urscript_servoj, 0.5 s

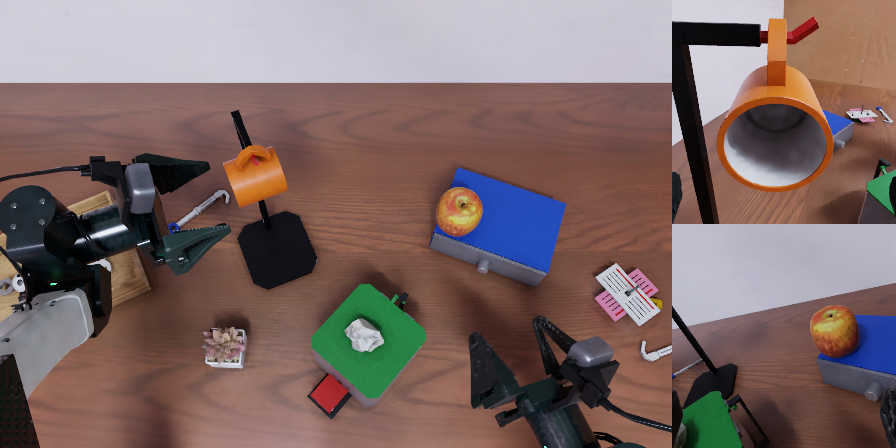R joints -2 2 2 -4 -21 18, 233 -202 185, 94 32 -6, 29 -90 -34, 96. L joints 9 100 46 58 80 -6, 386 153 247, 36 -93 -1, -93 -36 2, 85. Camera 74 -4 803, 44 1 -90, 0 -100 -1
servoj([-0.0272, 0.0435, 0.0352, -0.0636, -0.3657, 0.3191]) # right
rq_move(0) # right
servoj([0.1618, 1.7422, 0.8093, 1.0129, 1.3895, -0.1090]) # left
rq_move(30) # left

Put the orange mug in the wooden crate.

servoj([0.0663, 1.7701, 0.8435, 1.0093, 1.2752, -0.0964]) # left
rq_move(34) # left
